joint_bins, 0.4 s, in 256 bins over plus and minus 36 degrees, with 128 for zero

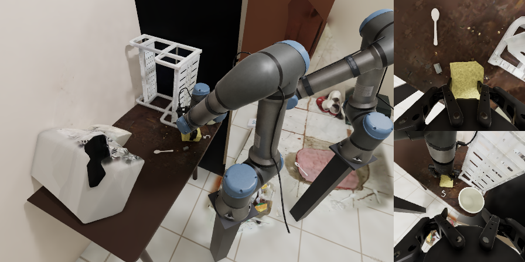R joints -29 -108 -109 -18 88 -19, 448 166 182, 31 48 -82, 95 -25 21, 88. L joints -74 -99 -135 -31 99 -58, 430 380 29, 5 17 -98, 96 -29 0, 61. Camera -300 661 905, 62 -27 -73, -39 -92 1

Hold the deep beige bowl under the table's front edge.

126 101 136 148 139 107 255 128 128 128 128 128 128 63
